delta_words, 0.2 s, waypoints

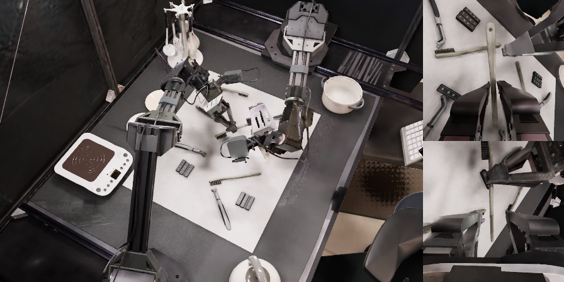R 112 896 660, -31 66 69, -34 -75 57, 28. L 64 925 673, 59 66 -47, -6 -55 -83, 8. Camera 989, 0 83 56, 100 0 0

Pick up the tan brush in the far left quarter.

R left 4 down 13 away 10 tipaway 3 cw 1 close 1 L up 5 away 1 tipaway 1 close 8
